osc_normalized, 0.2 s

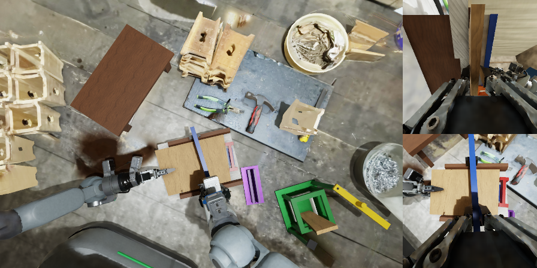R 363 -93 194, 33 29 -90, 67 -74 0, 14. L 337 36 128, 62 -79 3, -1 2 100, 21. Camera 423 -39 1003, 8 4 -100, 41 -91 0

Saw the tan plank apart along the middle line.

[0.057, 0.057, 0.000, 0.000, 0.000, 0.000, 1.00, 0.000, 0.000, 0.000, 0.000, 0.000, 0.000, 0.54]
